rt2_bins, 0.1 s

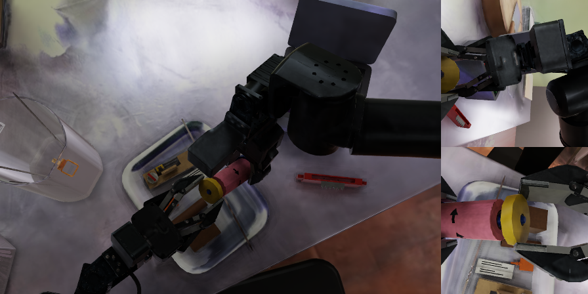R 335 -51 102, -35 20 -91, 82 53 -20, 43. L 301 23 163, 41 -89 -18, -91 -42 -1, 41. Camera 206 25 1006, 19 -5 -98, -26 -97 0

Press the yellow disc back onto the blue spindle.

0 128 128 128 128 128 128 255 129 126 127 128 128 128 255
